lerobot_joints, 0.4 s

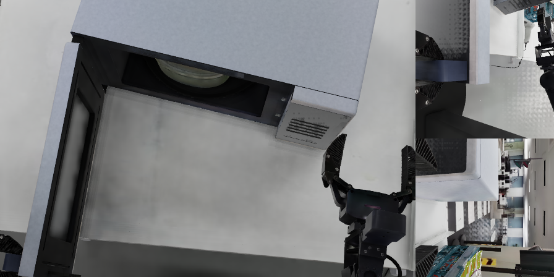R joints 28 -1 6 -106 0 -13 -11, 421 -223 204, 99 -10 -10, -10 -100 -1, 99. L joints 57 106 -21 -81 35 -67 -25, 157 349 204, -4 -82 -57, -100 4 0, 26. Camera 141 35 1174, 25 2 -97, 9 -100 0
{"right_j1.pos": 28.2, "right_j2.pos": -1.1, "right_j3.pos": 5.6, "right_j4.pos": -105.9, "right_j5.pos": -0.2, "right_j6.pos": -12.6, "right_j7.pos": -10.6, "right_grip.pos": 100, "left_j1.pos": 56.7, "left_j2.pos": 106.3, "left_j3.pos": -21.3, "left_j4.pos": -81.1, "left_j5.pos": 35.4, "left_j6.pos": -67.4, "left_j7.pos": -25.3, "left_grip.pos": 26}

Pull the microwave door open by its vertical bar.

{"right_j1.pos": 28.2, "right_j2.pos": -1.1, "right_j3.pos": 5.6, "right_j4.pos": -105.9, "right_j5.pos": -0.2, "right_j6.pos": -12.6, "right_j7.pos": -10.6, "right_grip.pos": 100, "left_j1.pos": 59.9, "left_j2.pos": 102.5, "left_j3.pos": -14.6, "left_j4.pos": -76.4, "left_j5.pos": 38.3, "left_j6.pos": -68.6, "left_j7.pos": -35.0, "left_grip.pos": 9}
